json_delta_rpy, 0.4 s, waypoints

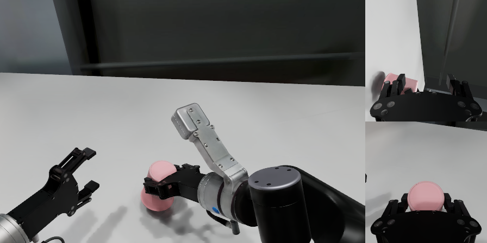R 415 38 100, 60 54 -60, 57 -81 -16, 55. L 390 161 153, 83 -52 -20, 21 -4 98, 66. Camera 100 36 562, 71 -6 -71, -3 -100 5

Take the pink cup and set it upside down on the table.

{"right": {"position": {"x": 1.3, "y": -1.5, "z": -15.3}, "rotation": {"roll": -9.5, "pitch": -3.0, "yaw": 5.1}, "grip": 0.50}, "left": {"position": {"x": 0.2, "y": -0.2, "z": -0.1}, "grip": 1.00}}
